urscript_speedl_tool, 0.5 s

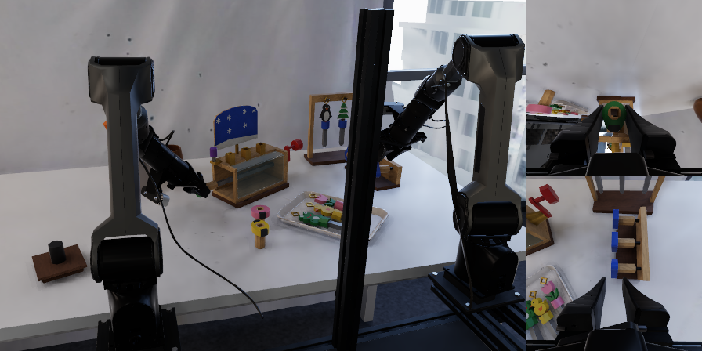R 326 419 1110, -27 85 45, 93 10 36, 26. L -156 466 991, 51 74 44, -66 1 75, 35. Camera 528, 0 40 92, 100 0 0

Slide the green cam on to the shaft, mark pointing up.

speedl(in_tool([0.000, 0.000, 0.000, 0.00, 0.00, 0.00]), a=5) # right
rq_move(187) # right
speedl(in_tool([-0.015, 0.003, 0.014, 0.00, 0.00, 0.00]), a=5) # left
rq_move(255) # left
